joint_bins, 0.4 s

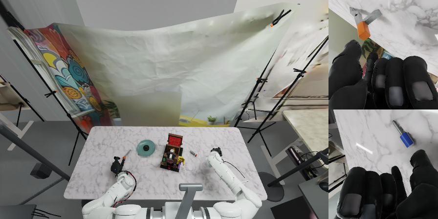R joints -63 -42 46 -86 -74 19 51, 502 -410 73, -4 -6 -100, -88 47 1, 32, tips 15 -131 210, 29 -160 196, 12 -122 113, 25 -126 115, 25 -115 98. L joints 74 -35 -27 -81 -33 14 72, 485 429 78, 89 -33 -32, 35 94 0, 25, tips -13 150 189, -2 173 194, -9 130 109, -4 127 98, 8 126 85. Camera -88 66 1320, 69 -1 -73, -1 -100 1

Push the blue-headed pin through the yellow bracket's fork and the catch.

131 120 122 139 118 131 130 85 128 128 128 128 128 128 128 128 128 128 128 128 128 128 128 128 128 128 128 128 128 128 78 128 128 128 128 128 128 128 128 128 128 128 128 128 128 128
